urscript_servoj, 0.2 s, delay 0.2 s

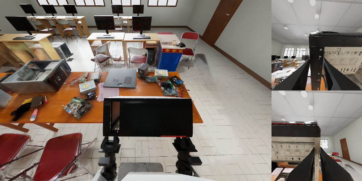R joints 41 -24 15 118 22 54 -43, 299 -201 284, 73 0 68, 0 -100 0, 15. L joints -42 25 -16 -118 -20 -54 -42, 294 196 278, 75 -4 67, -4 -100 -1, 39. Torso joints -226. Base. Head 0 50. Camera 158 62 784, 65 0 -76, 1 -100 0
servoj([0.7194, -0.4183, 0.2677, 2.0681, 0.3799, 0.9423, -0.7521]) # right
rq_move(214) # right
servoj([-0.7307, 0.4406, -0.2790, -2.0676, -0.3577, -0.9473, -0.7259]) # left
rq_move(144) # left
set_torso([-0.226])
set_base([0.000, 0.000, 0.0000])
set_head([0.0000, 0.8672])

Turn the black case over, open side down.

servoj([0.7635, -0.4063, 0.2879, 2.0061, 0.4218, 0.9598, -0.8034]) # right
rq_move(255) # right
servoj([-0.7780, 0.4282, -0.3071, -1.9902, -0.3868, -0.9486, -0.8229]) # left
rq_move(255) # left
set_base([0.000, 0.000, -0.0006])
set_head([0.0000, 0.8661])
